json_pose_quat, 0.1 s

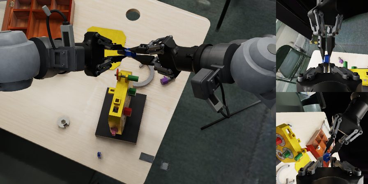R 469 201 293, 4 86 -51, 31 48 82, 18. L 468 223 283, 63 -41 -66, -78 -32 -54, 14. Camera 108 33 1015, 35 15 -92, 40 -92 0
{"right": {"position": [0.469, 0.201, 0.293], "rotation": [0.059, -0.145, -0.857, -0.491], "gripper": 0.018}, "left": {"position": [0.468, 0.223, 0.283], "rotation": [0.044, -0.703, 0.581, -0.409], "gripper": 0.014}}

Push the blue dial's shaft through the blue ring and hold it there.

{"right": {"position": [0.470, 0.200, 0.293], "rotation": [0.059, -0.145, -0.857, -0.490], "gripper": 0.000}, "left": {"rotation": [0.044, -0.703, 0.580, -0.409], "gripper": 0.026}}
